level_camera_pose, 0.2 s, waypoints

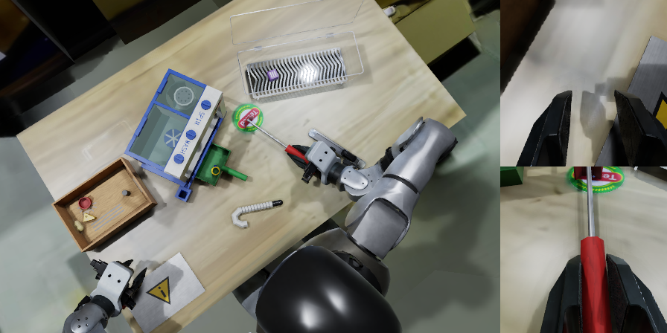R 101 821 166, -74 43 51, 57 1 82, 17. L -243 797 -91, 30 79 54, 88 0 -48, 31. Camera 835, 0 99 16, 100 0 0
R525705292426543551557501582017 L439699227530579554588500452031

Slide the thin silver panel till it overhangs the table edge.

R526706291427544552558500582036 L439702227530579554588500452032
